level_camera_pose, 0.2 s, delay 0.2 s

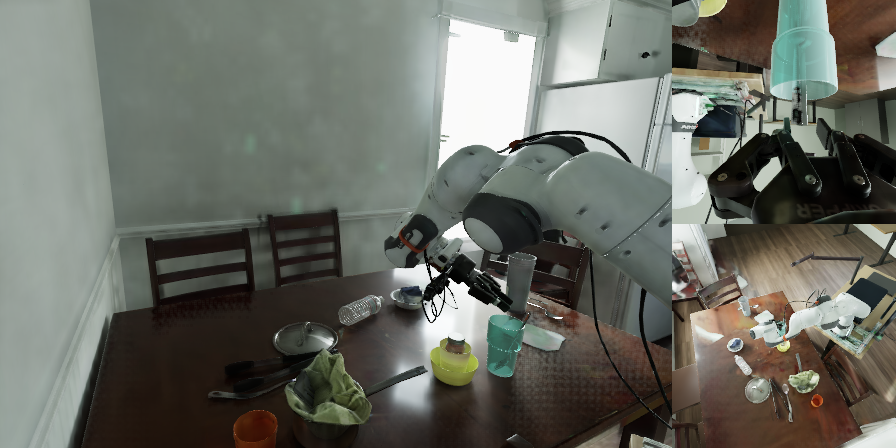R 444 393 869, 72 49 -48, 55 1 83, 38. Camera 580, 1 22 98, 100 -3 0
R611598467572549452555501583038

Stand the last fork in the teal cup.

R606578470561569460554501584038
